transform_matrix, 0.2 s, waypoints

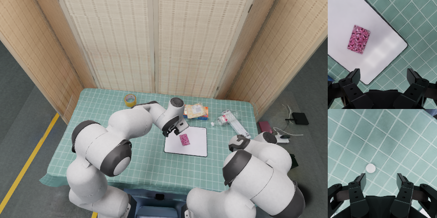R 319 -495 104, -1 1 -100, -52 86 1, 56. L 439 -46 155, -1 1 -100, -69 73 1, 85. Camera -82 -18 1208, 55 3 -84, 10 -100 2
right matrix: -0.856 -0.518 -0.005 0.319 -0.518 0.856 0.014 -0.495 -0.003 0.015 -1.000 0.104; gripper: 0.056
left matrix: -0.727 -0.686 -0.007 0.439 -0.686 0.727 0.008 -0.046 0.000 0.011 -1.000 0.155; gripper: 0.085

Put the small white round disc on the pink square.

right matrix: -0.864 -0.503 -0.003 0.339 -0.503 0.864 0.004 -0.503 0.000 0.005 -1.000 0.042
left matrix: -0.534 -0.845 -0.025 0.399 -0.845 0.534 0.014 0.035 0.002 0.029 -1.000 0.206
